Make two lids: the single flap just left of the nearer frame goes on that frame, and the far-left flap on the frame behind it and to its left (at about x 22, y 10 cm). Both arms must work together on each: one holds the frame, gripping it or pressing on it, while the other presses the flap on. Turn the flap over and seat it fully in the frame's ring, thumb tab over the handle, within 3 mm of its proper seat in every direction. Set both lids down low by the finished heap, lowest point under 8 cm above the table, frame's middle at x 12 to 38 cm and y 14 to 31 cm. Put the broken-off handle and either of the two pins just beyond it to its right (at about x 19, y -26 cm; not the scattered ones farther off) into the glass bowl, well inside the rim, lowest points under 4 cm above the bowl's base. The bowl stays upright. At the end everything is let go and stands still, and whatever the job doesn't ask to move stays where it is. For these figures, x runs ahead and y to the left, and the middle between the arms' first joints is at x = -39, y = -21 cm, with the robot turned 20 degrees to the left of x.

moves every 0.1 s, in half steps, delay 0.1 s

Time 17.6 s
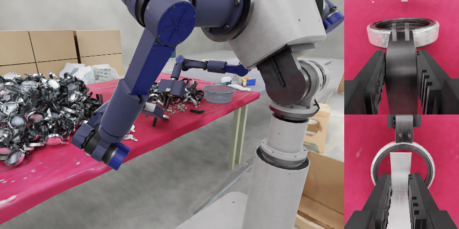C522 R487602526471580447415504552011e590550533 L479609514539562568586501449018e445570378

R474498465
R487506477498498499490
R499512489
R501508496
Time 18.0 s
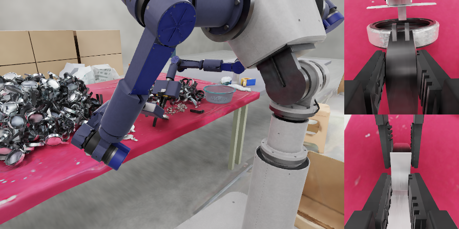C522 R483602519472579445414506551011e585546530 L479609514539562568586500449018e445570378

hold
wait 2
R504508505
R505518509
R503514502
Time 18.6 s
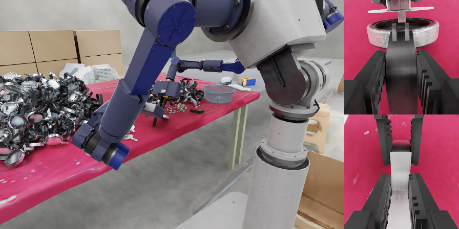C522 R483603520473579445414505550011e585546530 L479609514540562568586500449018e445570378

R499506494
R499504494
R498504496
R498504499
